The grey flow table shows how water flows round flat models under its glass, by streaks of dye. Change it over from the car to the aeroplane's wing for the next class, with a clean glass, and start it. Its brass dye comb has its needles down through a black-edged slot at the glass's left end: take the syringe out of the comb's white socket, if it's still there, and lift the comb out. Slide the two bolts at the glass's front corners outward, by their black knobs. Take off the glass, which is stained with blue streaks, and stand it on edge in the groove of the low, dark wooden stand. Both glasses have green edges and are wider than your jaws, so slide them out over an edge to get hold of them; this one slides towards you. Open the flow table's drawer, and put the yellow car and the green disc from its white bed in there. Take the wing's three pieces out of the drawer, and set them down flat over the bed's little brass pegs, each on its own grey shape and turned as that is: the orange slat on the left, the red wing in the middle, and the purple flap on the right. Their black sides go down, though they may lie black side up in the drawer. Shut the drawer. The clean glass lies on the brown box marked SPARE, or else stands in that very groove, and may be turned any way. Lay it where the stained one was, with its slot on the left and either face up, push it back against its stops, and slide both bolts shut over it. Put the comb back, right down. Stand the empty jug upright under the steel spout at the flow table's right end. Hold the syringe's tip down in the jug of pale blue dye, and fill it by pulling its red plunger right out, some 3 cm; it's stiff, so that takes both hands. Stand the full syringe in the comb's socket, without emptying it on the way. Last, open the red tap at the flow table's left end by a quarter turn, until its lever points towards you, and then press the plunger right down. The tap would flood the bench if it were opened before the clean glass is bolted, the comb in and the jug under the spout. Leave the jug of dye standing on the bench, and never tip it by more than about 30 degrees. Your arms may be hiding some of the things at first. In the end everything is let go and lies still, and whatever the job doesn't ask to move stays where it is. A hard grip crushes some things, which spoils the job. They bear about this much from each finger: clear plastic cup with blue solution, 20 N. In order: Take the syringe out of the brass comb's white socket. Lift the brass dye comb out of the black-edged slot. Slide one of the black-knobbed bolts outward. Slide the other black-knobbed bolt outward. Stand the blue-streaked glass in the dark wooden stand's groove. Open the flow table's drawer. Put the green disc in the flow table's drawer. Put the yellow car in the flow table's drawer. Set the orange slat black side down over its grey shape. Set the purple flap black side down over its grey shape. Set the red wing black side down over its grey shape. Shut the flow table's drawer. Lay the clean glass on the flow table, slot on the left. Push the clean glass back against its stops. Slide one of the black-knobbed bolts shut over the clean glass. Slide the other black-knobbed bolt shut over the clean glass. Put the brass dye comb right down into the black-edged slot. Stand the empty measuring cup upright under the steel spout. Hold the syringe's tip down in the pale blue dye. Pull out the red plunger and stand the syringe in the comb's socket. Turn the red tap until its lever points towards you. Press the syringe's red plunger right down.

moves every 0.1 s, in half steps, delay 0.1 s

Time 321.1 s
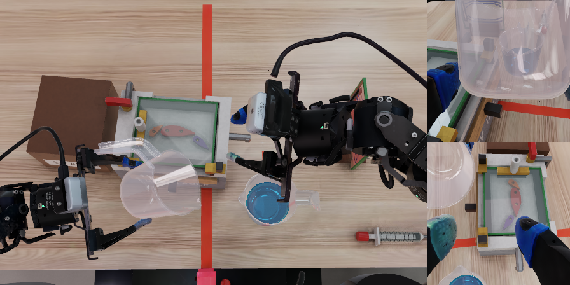C573 R506657295418557513514498599045e588621252 L480676281598510518517508402077e413633238

R460478494469512512500
R458478494467512512500
R458478492467512514500
R458478492469512514500
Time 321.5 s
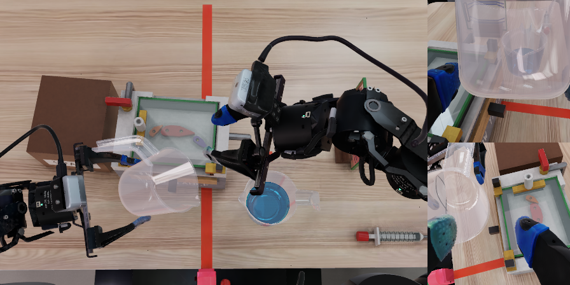C573 R500654295416553510523519595045e586623256 L479676282598510518517509402077e413633238

R462480492471512511500
R464482492473510511500
R468484492477508513500 Le496490510
R471490489481506513500 Le497490512
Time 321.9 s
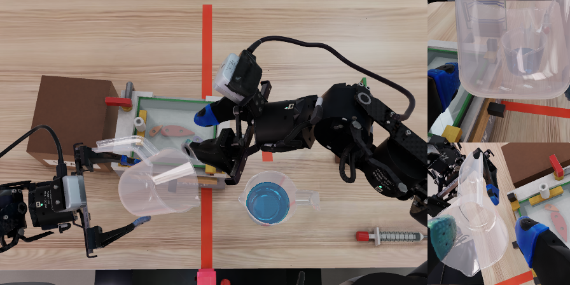C573 R493650295414550508530539587045e581631258 L479676282598510518517509402077e412633238

R476498493488502507500
R478500497494500504500 L500498504
R484500499e474532495
R488504501e472534491
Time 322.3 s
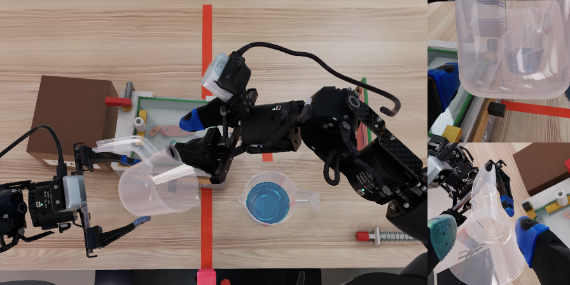C573 R488650293411546505530548582045e576639257 L479676282598510518517509402077e412632240

R484502503
R484506501
R486506501
R486506501e474526493
